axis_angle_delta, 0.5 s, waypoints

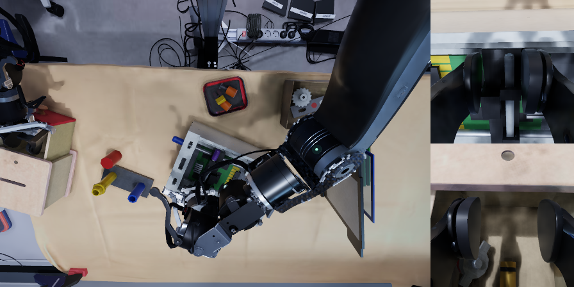R 320 -454 85, 88 -30 -36, -32 -95 1, 43. L 426 -37 92, 25 -10 -96, -39 -92 0, 29. Camera 148 1 553, 32 -1 -95, -1 100 -2

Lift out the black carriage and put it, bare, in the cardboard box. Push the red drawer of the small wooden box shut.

right position: 1.2 -0.4 0.4; rotation: -0.23 -0.31 0.92 2.2; gripper: 4.4
left gripper: 0.0
